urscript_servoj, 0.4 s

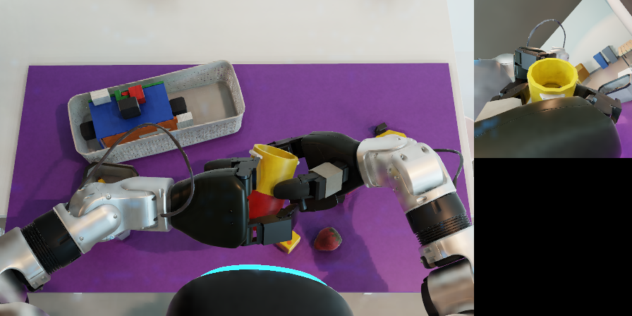R joints -41 -30 29 17 44 59 40, 265 1 156, -40 85 34, 60 52 -60, 54, tips -32 51 137, -33 114 128, -56 41 57. L joints -33 55 -51 -16 80 -21 38, 241 5 142, 49 -50 -71, -40 -86 33, 78, tips 11 38 133, 9 129 136, 44 42 57. Camera 13 6 855, 37 4 -93, 8 -100 -1
servoj([-0.7216, -0.5319, 0.5092, 0.2946, 0.7675, 1.0359, 0.6899]) # right
rq_move(108) # right
set_thumb([-0.032, 0.051, 0.137]) # right
set_index([-0.033, 0.114, 0.128]) # right
set_middle([-0.056, 0.041, 0.057]) # right
servoj([-0.5764, 0.9527, -0.8826, -0.2822, 1.3929, -0.3723, 0.6682]) # left
rq_move(44) # left
set_thumb([0.011, 0.038, 0.133]) # left
set_index([0.009, 0.129, 0.136]) # left
set_middle([0.044, 0.042, 0.057]) # left

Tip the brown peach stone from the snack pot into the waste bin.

rq_move(228) # right
servoj([-0.5819, 0.9450, -0.8873, -0.2691, 1.3977, -0.3760, 0.6729]) # left
rq_move(150) # left
set_thumb([0.007, 0.050, 0.134]) # left
set_index([0.008, 0.117, 0.137]) # left
